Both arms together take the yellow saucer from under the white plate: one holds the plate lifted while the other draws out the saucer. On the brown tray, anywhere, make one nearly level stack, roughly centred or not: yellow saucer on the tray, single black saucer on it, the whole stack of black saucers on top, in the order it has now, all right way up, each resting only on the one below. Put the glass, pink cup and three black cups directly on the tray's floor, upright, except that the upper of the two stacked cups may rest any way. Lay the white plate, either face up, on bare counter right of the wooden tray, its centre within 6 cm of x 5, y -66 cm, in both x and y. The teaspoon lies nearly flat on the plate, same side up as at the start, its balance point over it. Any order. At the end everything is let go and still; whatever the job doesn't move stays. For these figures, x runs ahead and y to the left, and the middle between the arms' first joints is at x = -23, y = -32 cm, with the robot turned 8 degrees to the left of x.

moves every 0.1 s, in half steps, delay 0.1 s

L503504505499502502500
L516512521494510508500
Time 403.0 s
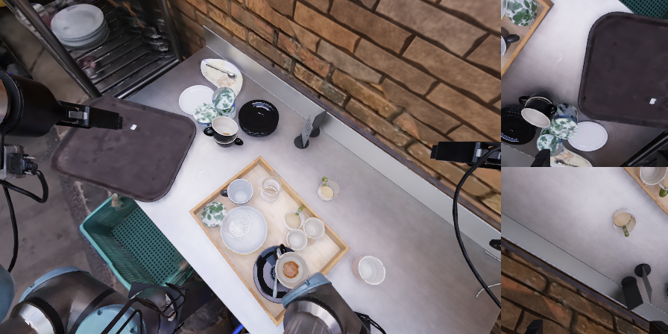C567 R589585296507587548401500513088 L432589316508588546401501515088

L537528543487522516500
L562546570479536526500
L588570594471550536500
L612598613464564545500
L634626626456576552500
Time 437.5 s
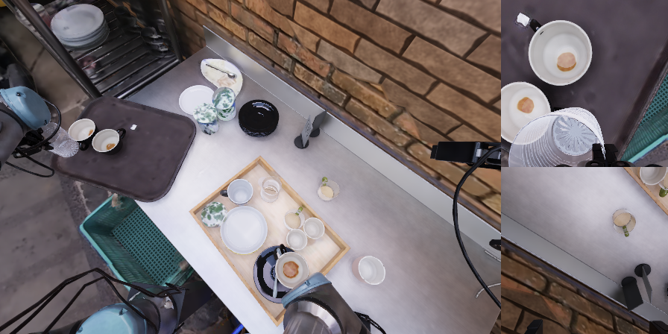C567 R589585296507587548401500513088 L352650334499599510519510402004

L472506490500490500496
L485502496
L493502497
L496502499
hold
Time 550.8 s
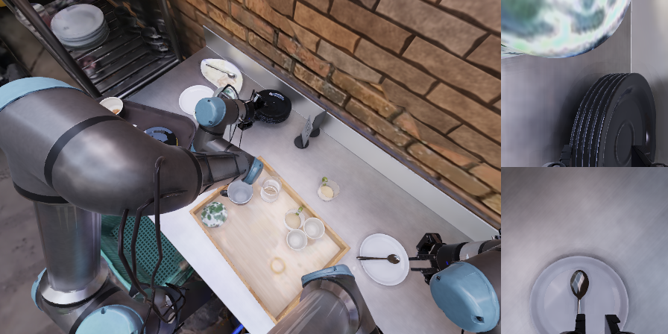C567 R606657254500600500498500400020 L514678387550570552548428551052

hold
L498496499500502500460
L495494496500502500460
L492490494500502500460
L488490490
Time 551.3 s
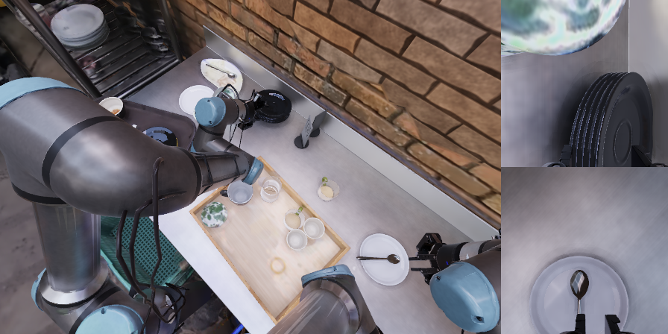C567 R606657254500600500498500400020 L514677387550570552548428550045

L491488492501500498461
L492492494501500498476
L494492495504500498478
L495490496507500495479
L495484496509500492480
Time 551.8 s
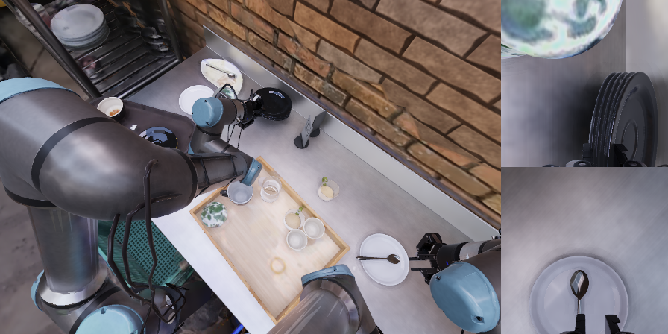C567 R606657254500600500498500400020 L513675386551569552548427549019

L496478499513500487481
L493470497515500484482
L491464495519500482484
L488456490523500478485
L486448486526500474486
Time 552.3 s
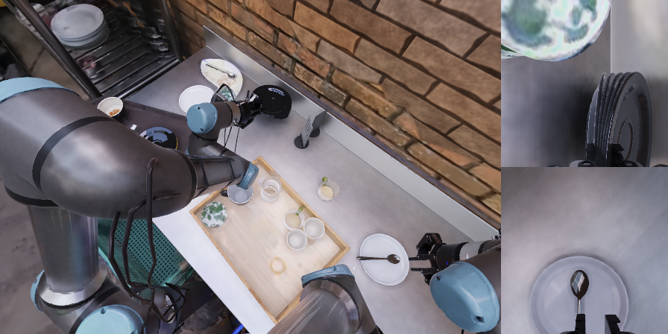C567 R606657254500600500498500400020 L512671385555561557542421544014

L476432486528500471486
L469416485531500471490
L449398500523500478490
L433384513517500485490
L421370528510500490490
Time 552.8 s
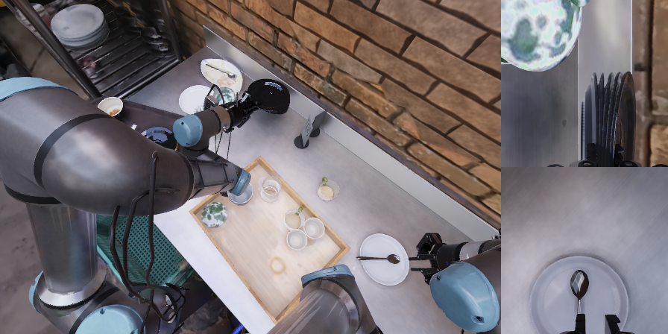C567 R606657254500600500498500400020 L508660384562545564531411533014

L411362536507500495490
L408360541
L407356546
L405356547
L405356547
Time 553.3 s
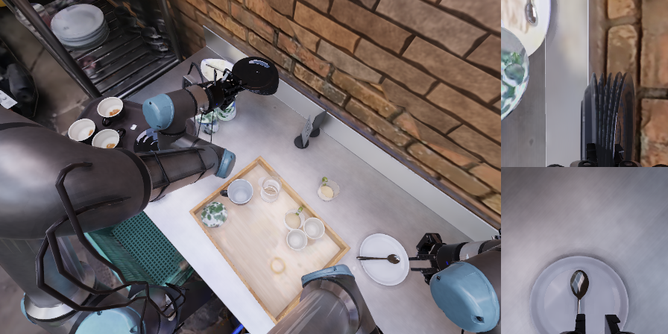C567 R606657254500600500498500400020 L496641389563541566528409530014

L415372542
L426388535
L449420525
L466448516
L482470509
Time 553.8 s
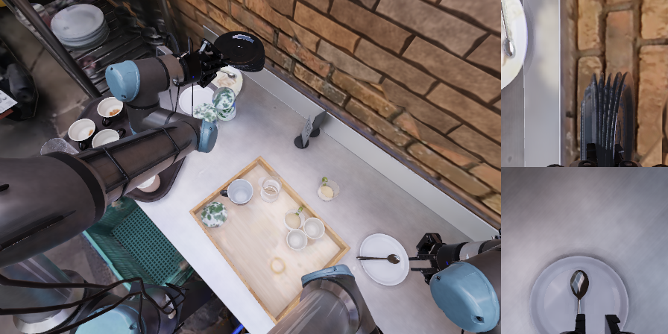C567 R606657254500600500498500400020 L484623394563541566528409530014

L491482505
L495490503
L497492503
L499494502
L499496502
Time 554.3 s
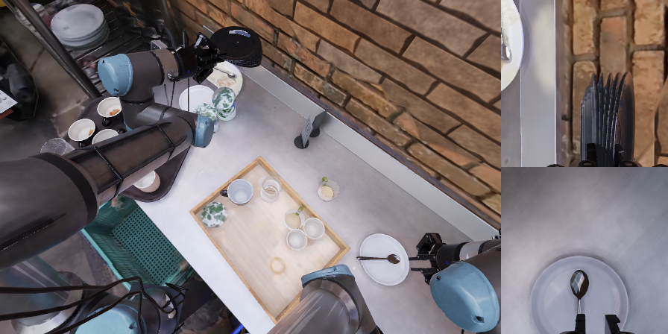C567 R606657254500600500498500400020 L482621395563541566528409530014

hold
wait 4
L479510494
L421534480499496502490
L340566450497494503490
L256598408496490505490
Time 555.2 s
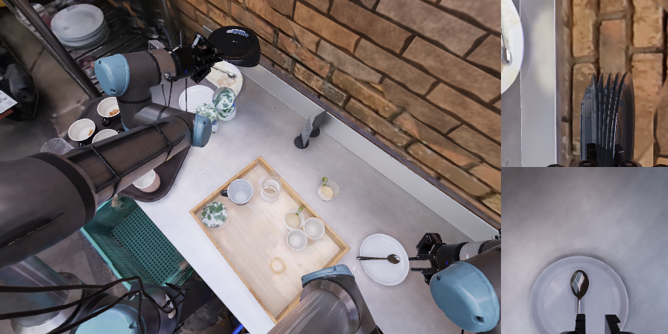C567 R606657254500600500498500400020 L479621395563541566528409529014

L286584415497492503490
L248596373497488503490
L316570397499492502490
L287578354500488500490
L342558383500492500490
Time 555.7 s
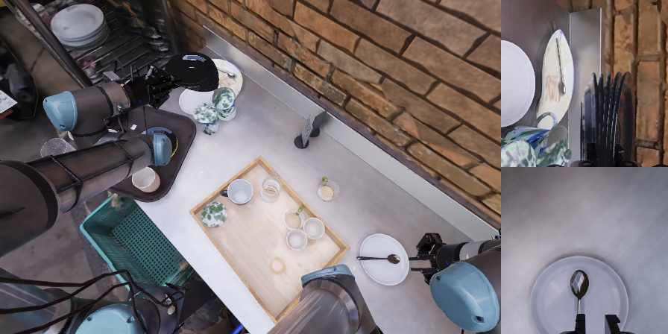C567 R606657254500600500498500400020 L445634381559543569528410532014

L321564343501490498490
L324562317503488497490
L361548347501490498490
L379542344503490497490
L414530374503492497490
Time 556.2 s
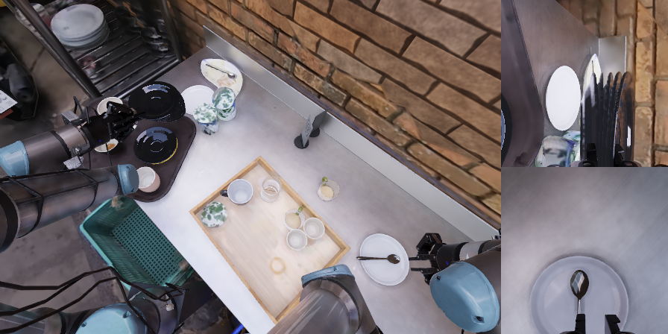C567 R606657254500600500498500400020 L419643359555542572526409533014

L444520411500494497490
L467514442
L482508468
L493504484
L498502490
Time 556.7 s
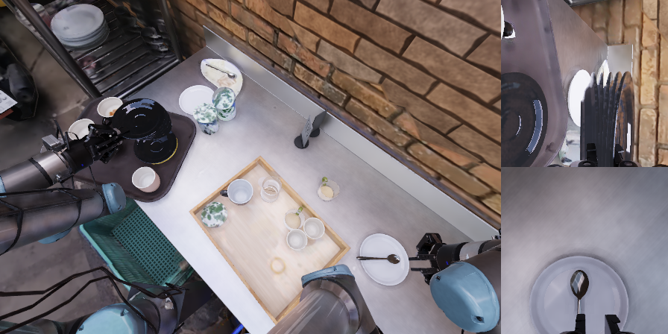C567 R606657254500600500498500400020 L410646346553541574524409533014

L499502494
L500502497
hold
hold
hold
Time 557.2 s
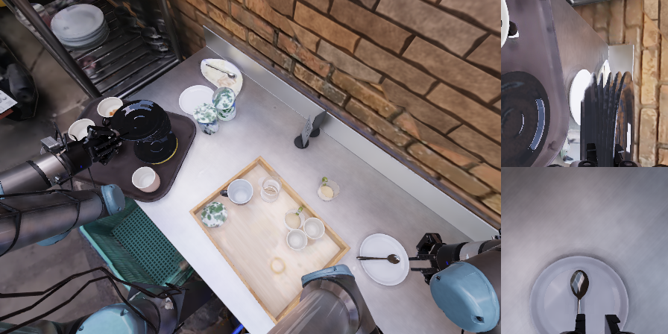C567 R606657254500600500498500400020 L410646345553541574524409534014

hold
L500512500
L500524500
L500536500
L498544499
L498548499
L496550499
L497540500
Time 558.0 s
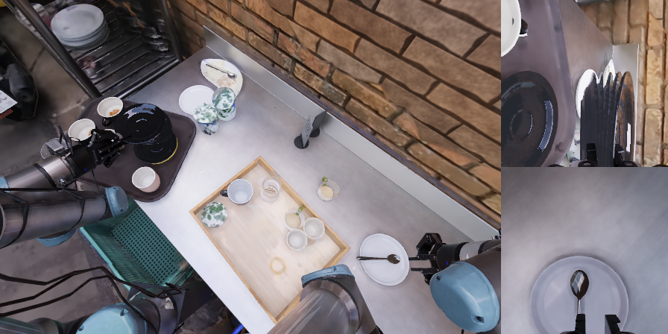C567 R606657254500600500498500400020 L410651345553541574524409534014

L497540500
L498540499
L497544497
L497548497
L497550497
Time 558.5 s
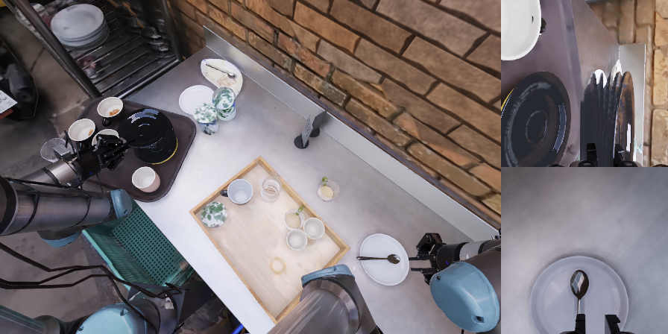C567 R606657254500600500498500400020 L410658345553541574524409534014

L496548499
L497540500
L496536499
L495534496
L494532495
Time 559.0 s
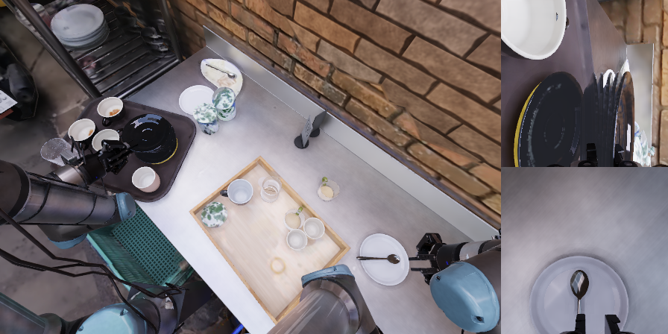C567 R606657254500600500498500400020 L409664344553541574524409534014

L495530493
L495528493
L495528493
L495522496
L495520496
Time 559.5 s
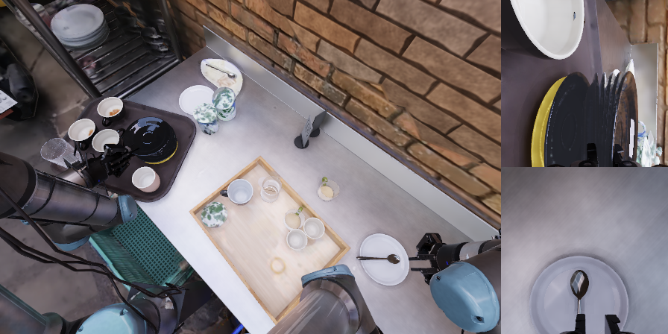C567 R606657254500600500498500400020 L408668344554541574524409533013

L497520497
L497520497
L498520499
L498518499
L498516499
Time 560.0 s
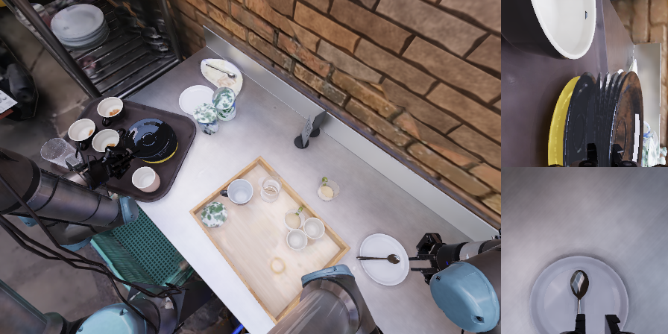C567 R606657254500600500498500400020 L408671343554541574524409533013

L498516499
L497514500
L497514500
L497512500
L498512499
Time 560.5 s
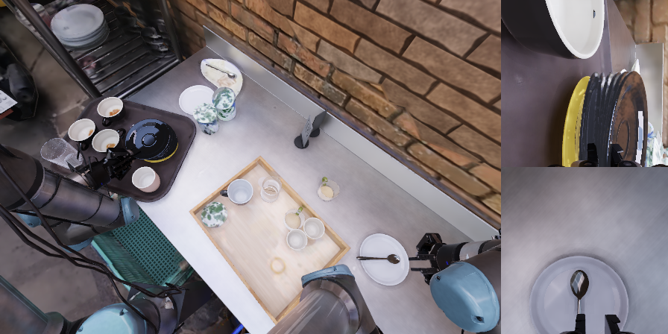C567 R606657254500600500498500400020 L408673343554541574524409533013

L498512499
L500512500
L500512500
L500512500
L500512500
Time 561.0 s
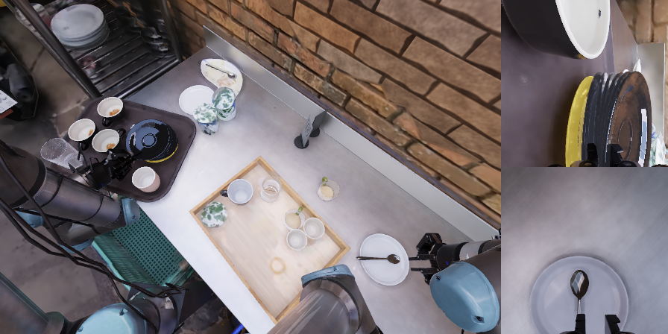C567 R606657254500600500498500400020 L408674343554541574524409533013

L498512499
L497512500
L497510500
L497508500
L500506500
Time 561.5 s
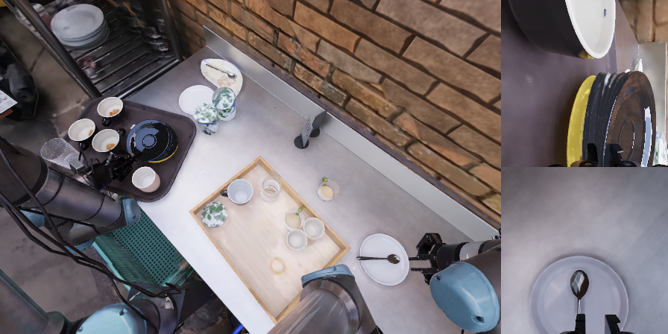C567 R606657254500600500498500400020 L408675343554541574524409533013

L500506500
L500504500
hold
hold
hold
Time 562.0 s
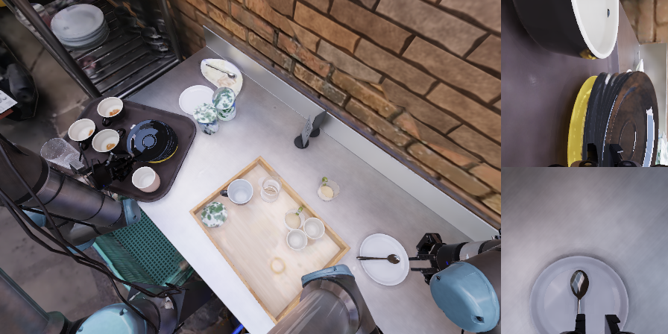C567 R606657254500600500498500400020 L408676343553541574524409533013

L500500500500500500519
L498498499500500500519
L498498499500500500519
L497498497500500500519
L497496495502500501512
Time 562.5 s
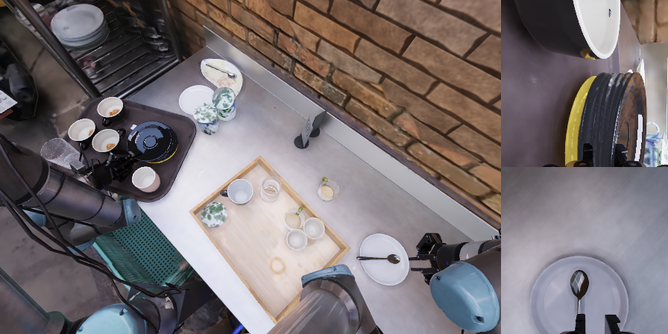C567 R606657254500600500498500400020 L408676343553541574524409534026

L497494495
L491490485
L486486479
L486486479
L480478471
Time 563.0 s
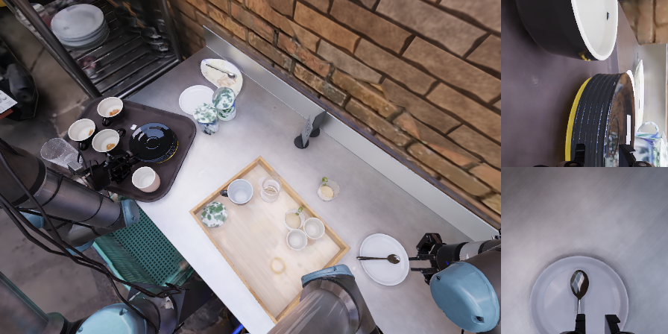C567 R606657254500600500498500400020 L407675341553541574524409533032

L473468463
L475444461
L475422464
L473400460
L470384455
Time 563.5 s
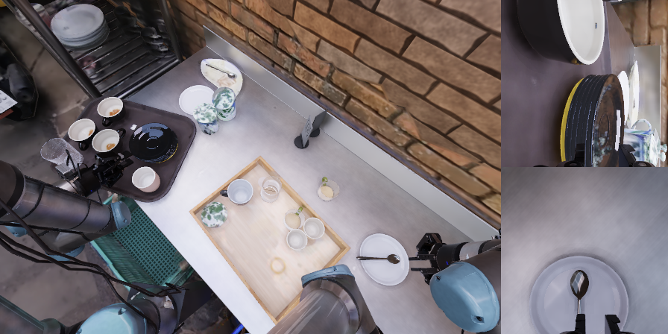C567 R606657254500600500498500400020 L403669337553541574524409533032

L464378446
L459378439
L468408451
L479438465
L489466478
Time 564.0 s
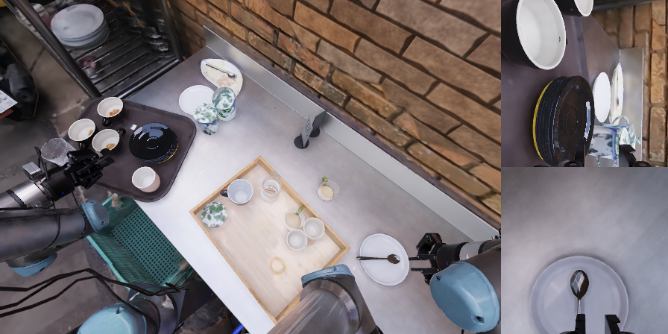C567 R606657254500600500498500400020 L398652330553541574524409533032

L496484489
L498492493
L500496497
L500498497
hold
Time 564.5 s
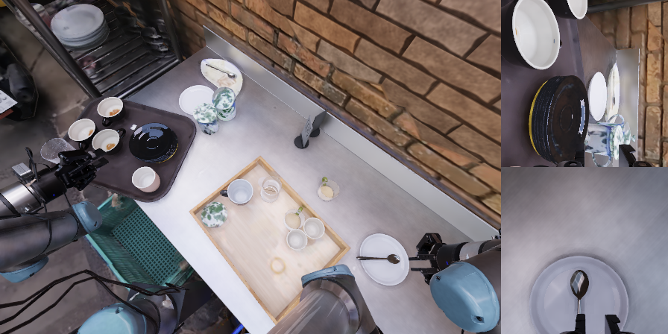C567 R606657254500600500498500400020 L397649328553541574524409533032

hold
hold
hold
hold
hold
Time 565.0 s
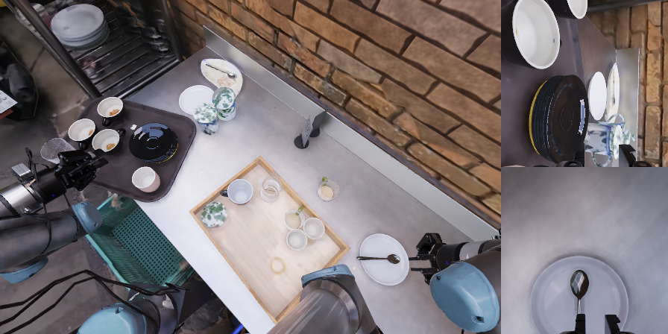C567 R606657254500600500498500400020 L397649327553541574524409533032

hold
hold
hold
hold
hold
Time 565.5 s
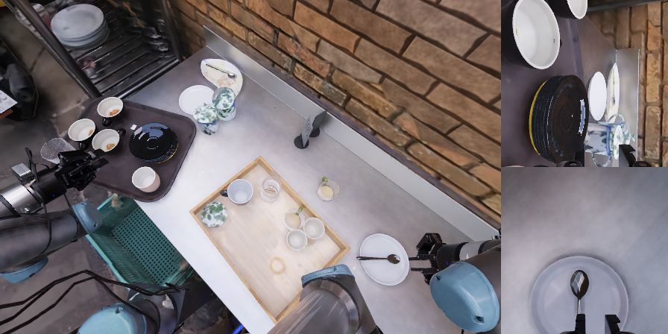C567 R606657254500600500498500400020 L397649327553541574524409533032

hold
hold
hold
hold
hold
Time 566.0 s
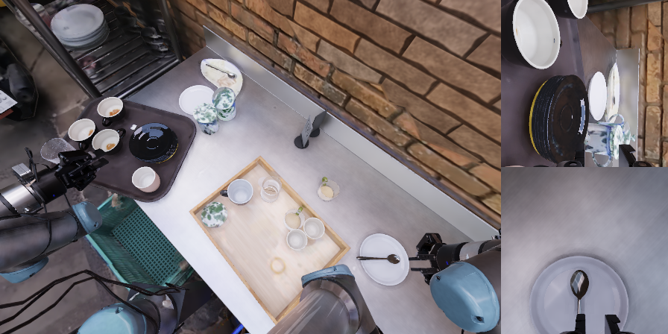C567 R606657254500600500498500400020 L397649327553541574524409533032

done
